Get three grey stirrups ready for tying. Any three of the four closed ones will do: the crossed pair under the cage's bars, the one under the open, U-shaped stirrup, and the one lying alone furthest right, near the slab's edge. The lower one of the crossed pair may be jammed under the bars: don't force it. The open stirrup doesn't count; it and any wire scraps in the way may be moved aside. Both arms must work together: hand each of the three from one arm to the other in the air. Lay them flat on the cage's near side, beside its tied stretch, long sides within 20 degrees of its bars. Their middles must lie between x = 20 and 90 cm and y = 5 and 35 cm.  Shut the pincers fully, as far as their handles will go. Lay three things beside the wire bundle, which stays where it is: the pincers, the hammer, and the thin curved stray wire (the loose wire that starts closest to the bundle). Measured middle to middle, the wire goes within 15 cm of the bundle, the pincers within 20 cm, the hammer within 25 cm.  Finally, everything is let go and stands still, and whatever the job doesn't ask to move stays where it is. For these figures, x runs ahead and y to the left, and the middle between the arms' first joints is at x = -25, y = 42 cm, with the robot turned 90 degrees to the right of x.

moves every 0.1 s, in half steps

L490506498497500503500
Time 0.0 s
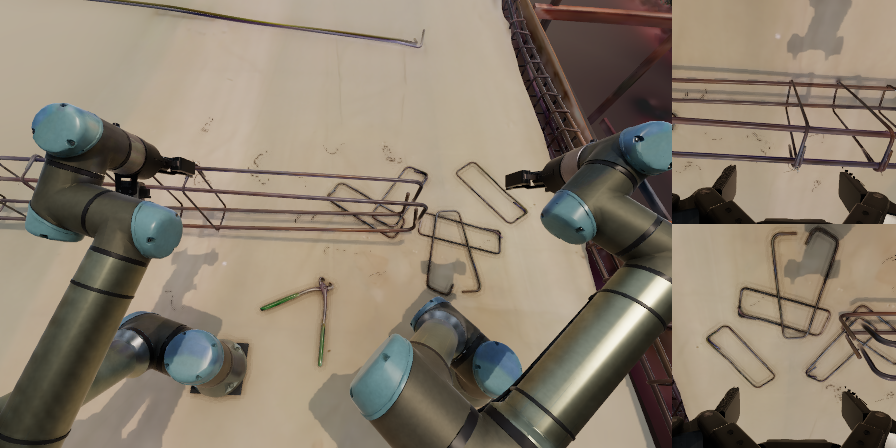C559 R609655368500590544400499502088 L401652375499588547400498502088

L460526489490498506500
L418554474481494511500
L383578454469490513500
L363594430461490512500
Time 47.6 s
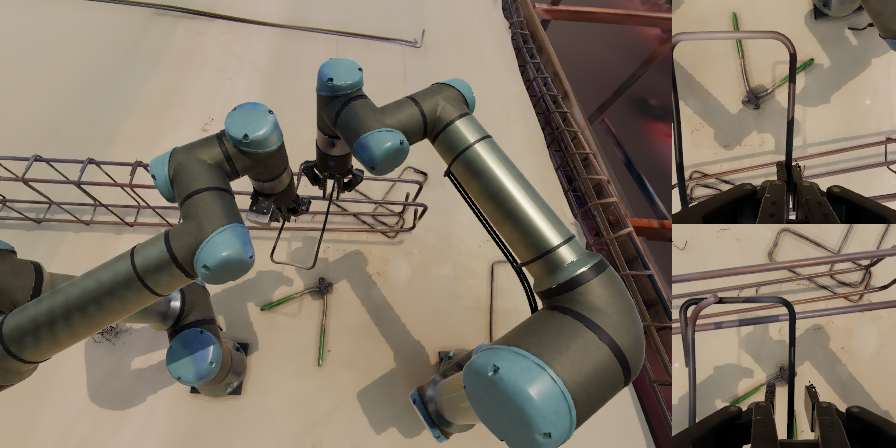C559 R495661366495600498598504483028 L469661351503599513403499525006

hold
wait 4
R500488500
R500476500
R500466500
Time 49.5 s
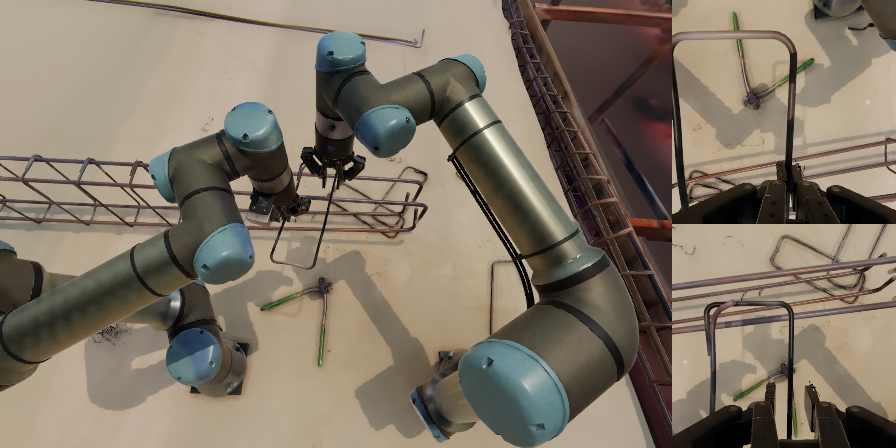C559 R495651366495600499598505483028 L468661351503599513403499523006

L419508528500466500494
L376512536500446500494
L342518533500430500494
L316520521498420501494
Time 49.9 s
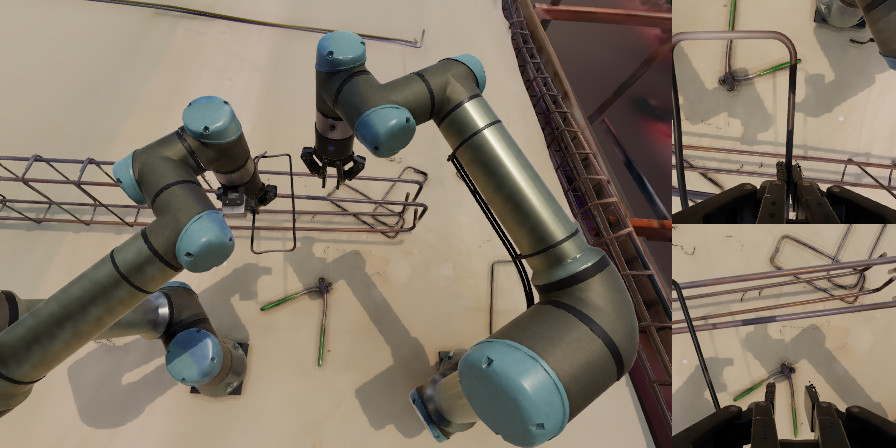C559 R495651366495600499598505483028 L445663357498599513401500488006

L298524502498412501494
L290526480498406501494
L292528455500402500494
L306528433500402500494
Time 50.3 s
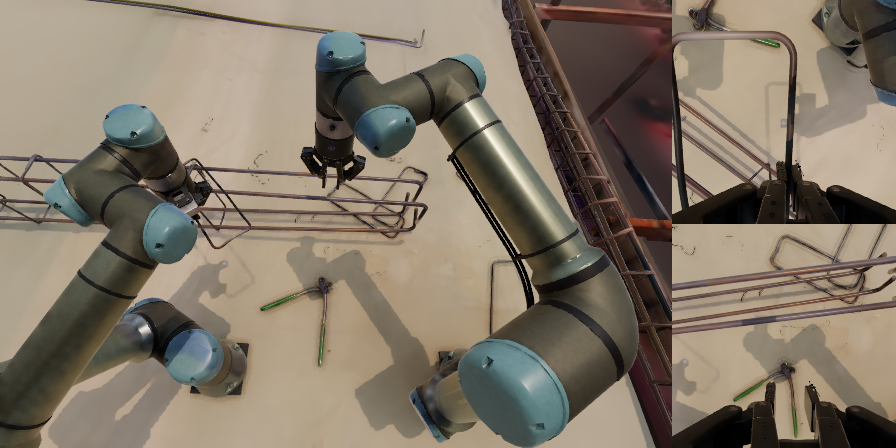C559 R495651366495600499598505483028 L407668353491599509425499434006

L324530415500406500494
L349528405498412501494
L378526401498422501494
L407522411500436500494
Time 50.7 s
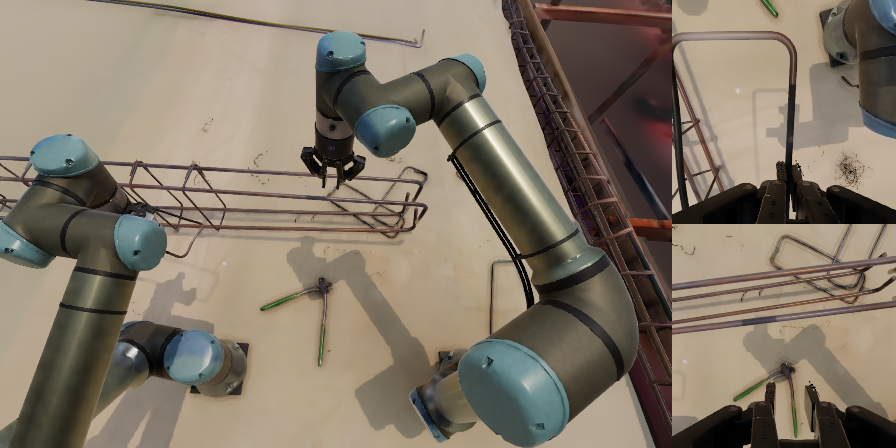C559 R495651366495600499598505483028 L381673336487599503470499405006

L435518429501452502494
L461512454500470500494
L485506479498486501494
L496502493
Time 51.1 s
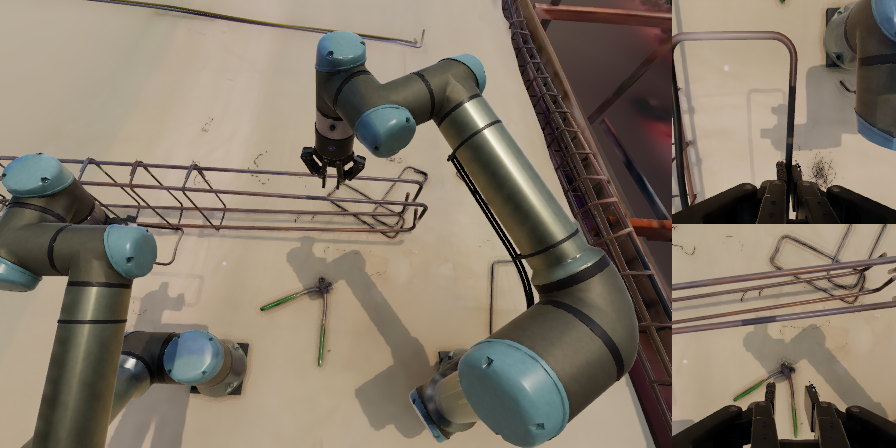C559 R495651366495600499598505483028 L374674328487599501488500401006

hold
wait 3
L498506504
L497518518
L494538539
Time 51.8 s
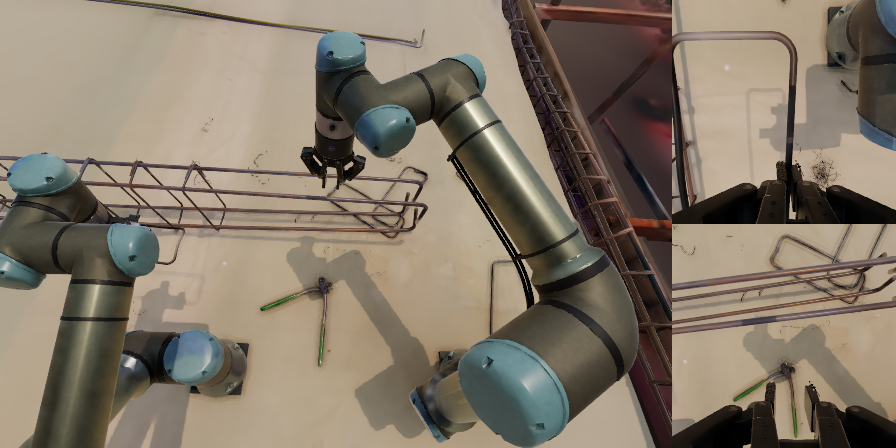C559 R495651366495600499598505483028 L374676330486599501488499401006

L488558557
L483578569
L478596573
L474612574
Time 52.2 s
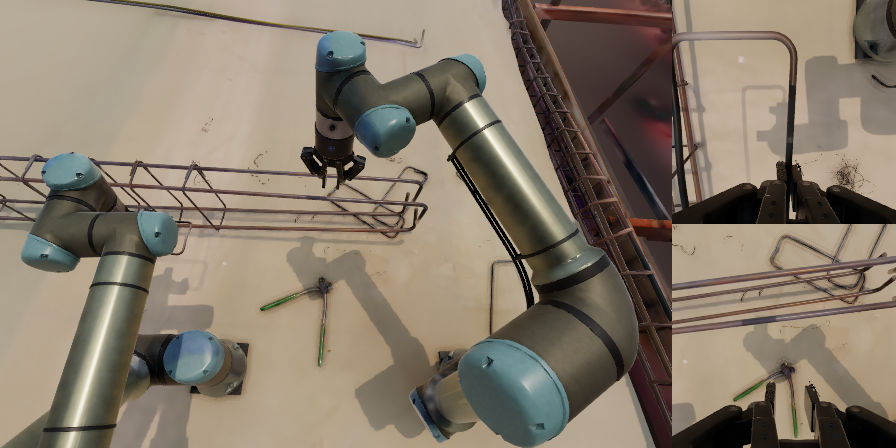C559 R495651366495600499598505483028 L371691343486599501488499401006

L469624565
L465634555
L464640538
L462640524
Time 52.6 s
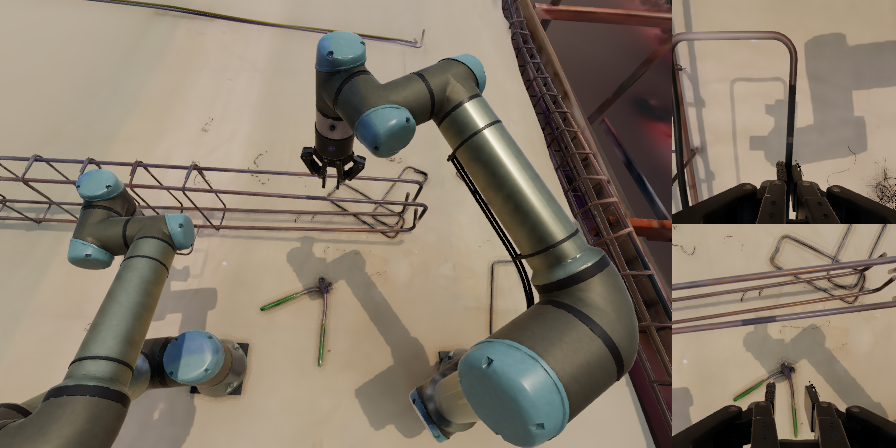C559 R495651366495600499598505483028 L364715352486599501488499401006

L465634508
L468624496
L473612483
L476596478
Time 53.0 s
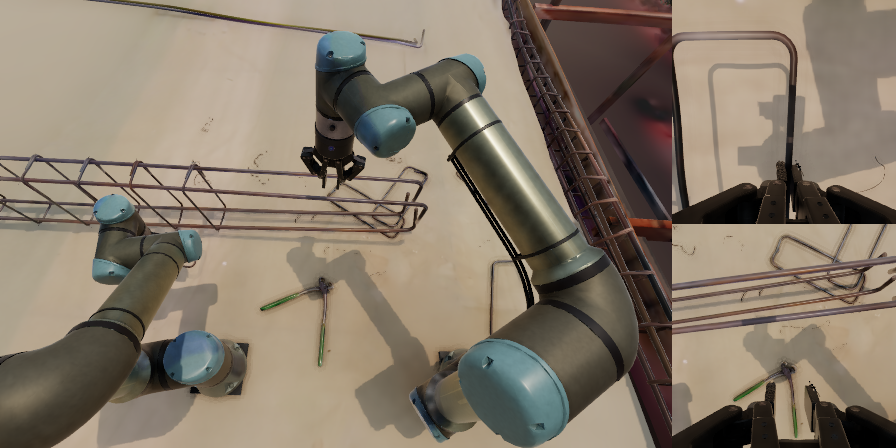C559 R495651366495600499598505483028 L359737352486599501488499401006

L482576476
L488556479
L493534485
L498516494
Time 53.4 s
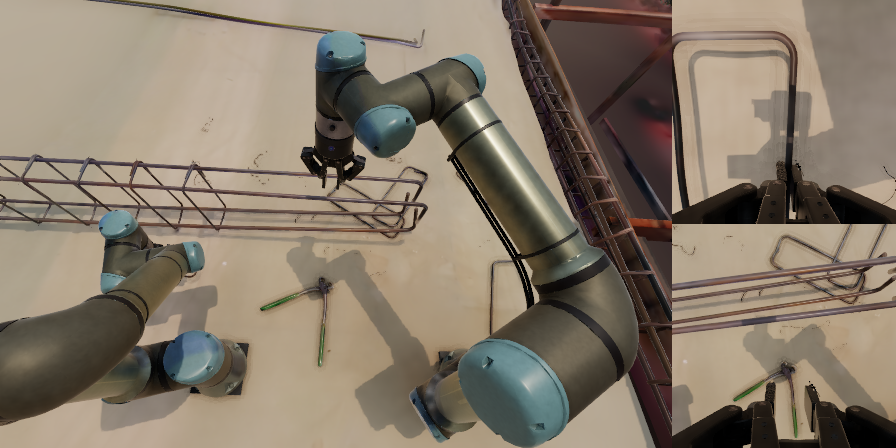C559 R495651366495600499598505483028 L356747349486599501488499401006

L500504497
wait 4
L500506500
L500510500
L500514500
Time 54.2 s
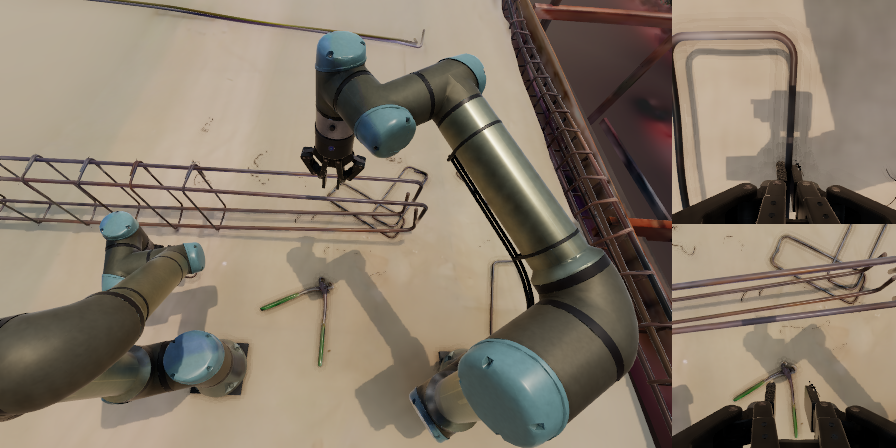C559 R495651366495600499598505483028 L357748348486599501488499401006

L500512500
L500512500
L500510500
L500510500
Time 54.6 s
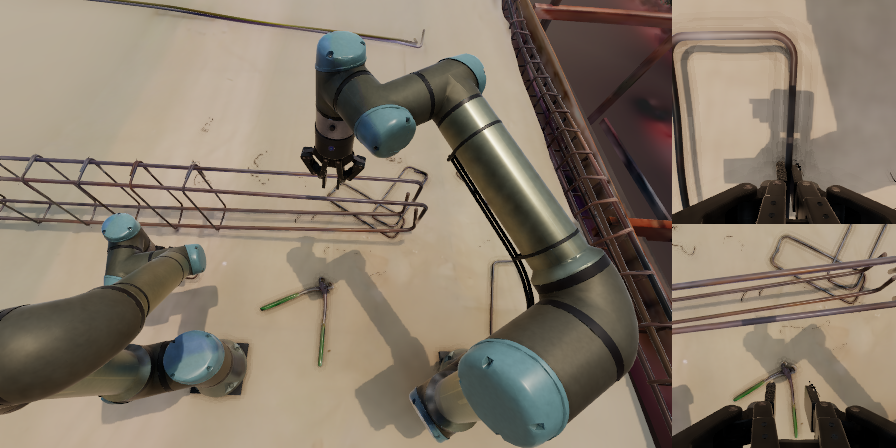C559 R495651366495600499598505483028 L357750348486599501488499401006

L500508500
L500508500
L500508500
L500508500
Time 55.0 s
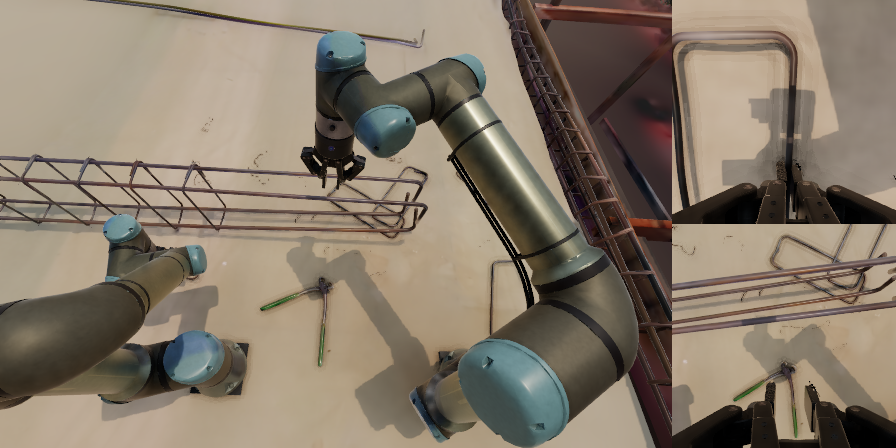C559 R495651366495600499598505483028 L356751349486599501488499401006

L500506500
L500506500
L500506500
L500508500
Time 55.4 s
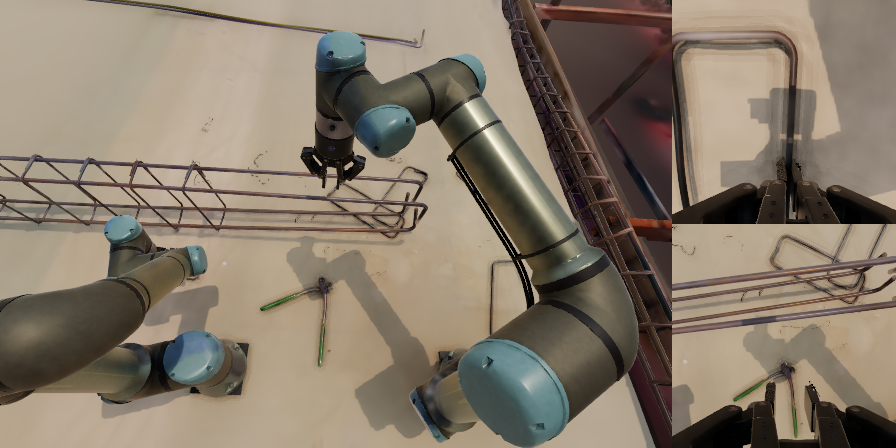C559 R495651366495600499598505483028 L356752349486599501488499401006

L500506500
L500506500
L500506500
L500508500
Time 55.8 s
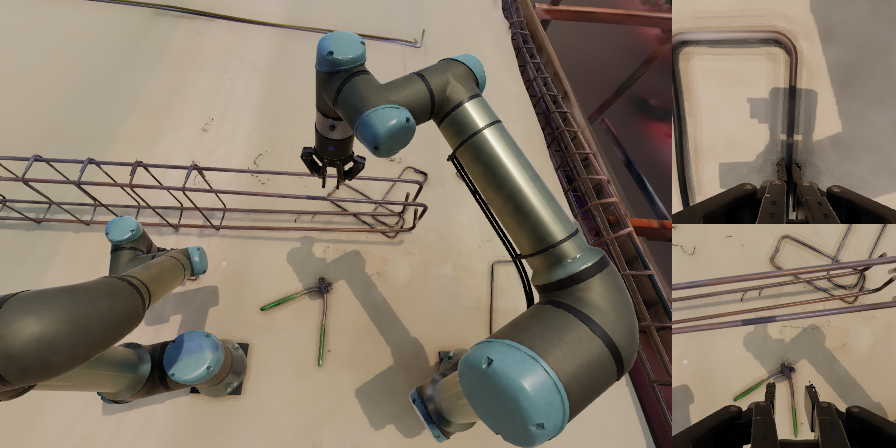C559 R495651366495600499598505483028 L356753349486599501488499401006

L500506500
hold
hold
hold
hold
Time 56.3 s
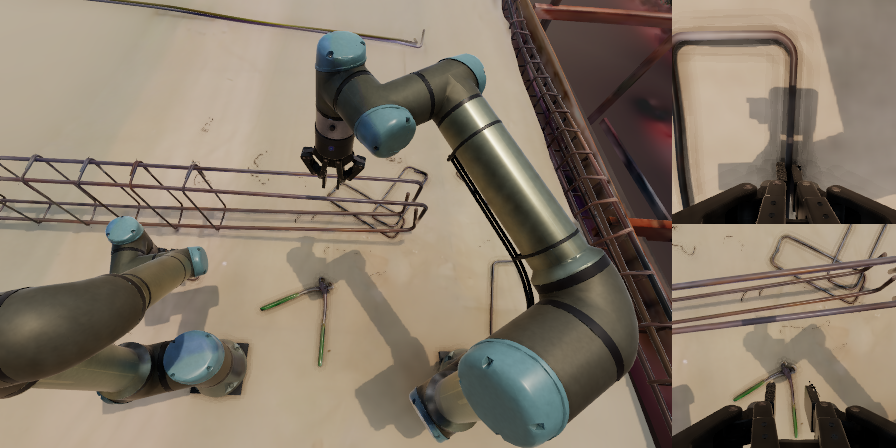C559 R495651366495600499598505483028 L356754349486599501488499401006

L502498499503500500524
L502498499503500500524
L500484500502500499524
L498474501500500500511
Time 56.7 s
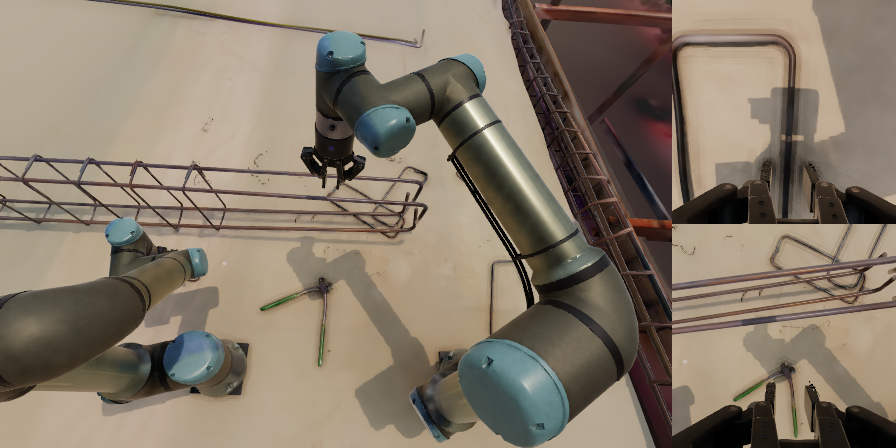C559 R495651366495600499598505483028 L357753348487599501488500401030

L500464503
L500466503
L500464503
L498468501
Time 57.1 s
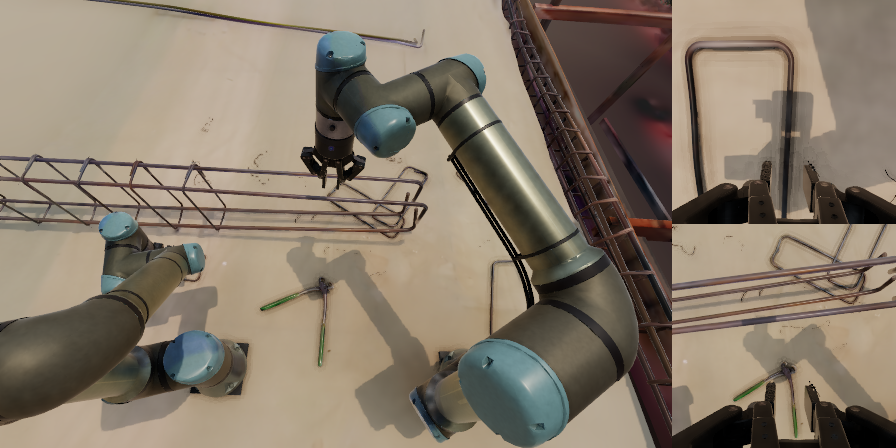C559 R495651366495600499598505483028 L357746348487599501488500401030

L498480501
L500492503
hold
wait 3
R505506512499506498500
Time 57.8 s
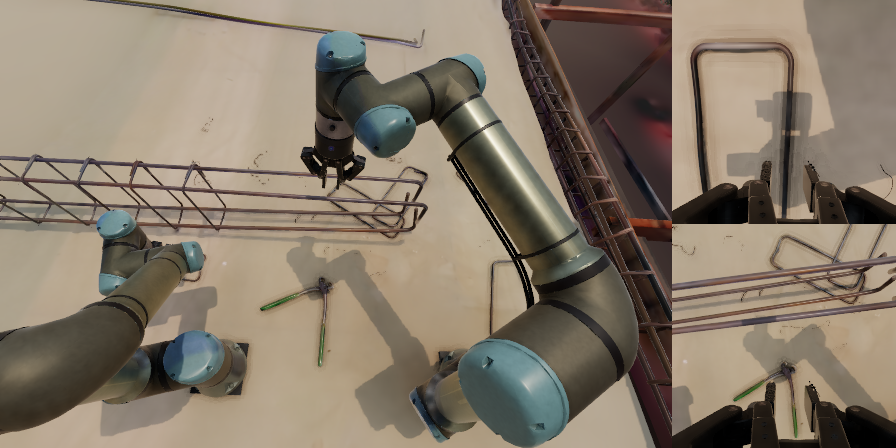C559 R495651366495600499598505483028 L357745348486599502488500401030

R518520543499518498500
R540542592499536498500
R570566637499554498500
R604590674499572498500
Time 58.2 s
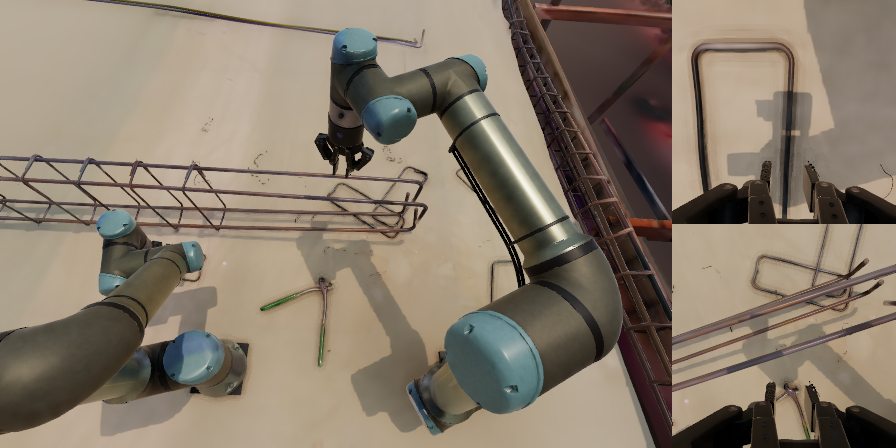C559 R504659384496600499591504459028 L357745349486599502488500401030

R643610696499586498500
R684626706497596497500
R628586630497564497500
R654594624499568498500
